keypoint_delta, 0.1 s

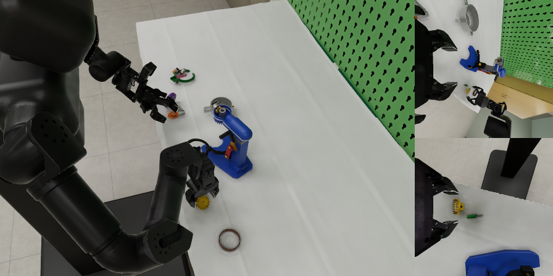R -12 1014 525, 4 100 -5, 86 -1 52, 65. L -132 924 825, 79 34 -52, -45 -26 -85, 78. Camera 1050, 0 79 61, 100 0 0

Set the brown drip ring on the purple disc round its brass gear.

R499519498495500499503501503 L500500500498499496502501504
